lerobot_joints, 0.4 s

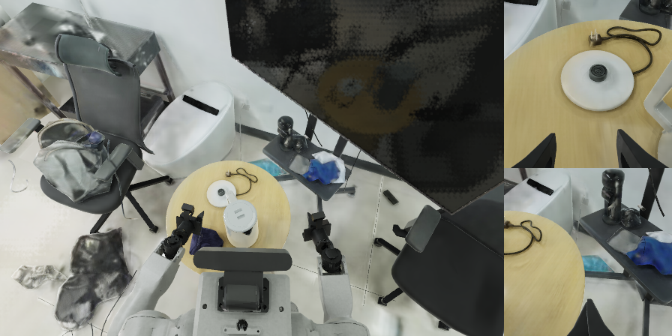R joints 29 -12 -5 136 -9 -40 11, 438 -218 229, 89 24 -38, 26 -97 0, 0. L joints -24 35 -5 -128 37 35 -12, 462 238 162, 83 -23 -50, -24 -97 4, 42. Camera 36 -26 1295, 50 3 -87, 4 -100 -2
{"right_j1.pos": 28.6, "right_j2.pos": -12.2, "right_j3.pos": -4.8, "right_j4.pos": 136.2, "right_j5.pos": -8.7, "right_j6.pos": -39.7, "right_j7.pos": 11.3, "right_grip.pos": 0, "left_j1.pos": -24.3, "left_j2.pos": 35.1, "left_j3.pos": -4.6, "left_j4.pos": -127.6, "left_j5.pos": 37.4, "left_j6.pos": 34.8, "left_j7.pos": -11.6, "left_grip.pos": 47}

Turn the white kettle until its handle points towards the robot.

{"right_j1.pos": 25.1, "right_j2.pos": -18.4, "right_j3.pos": -3.5, "right_j4.pos": 139.9, "right_j5.pos": -10.8, "right_j6.pos": -46.1, "right_j7.pos": 17.8, "right_grip.pos": 0, "left_j1.pos": -22.3, "left_j2.pos": 40.7, "left_j3.pos": -6.1, "left_j4.pos": -124.2, "left_j5.pos": 37.4, "left_j6.pos": 28.8, "left_j7.pos": -0.3, "left_grip.pos": 48}
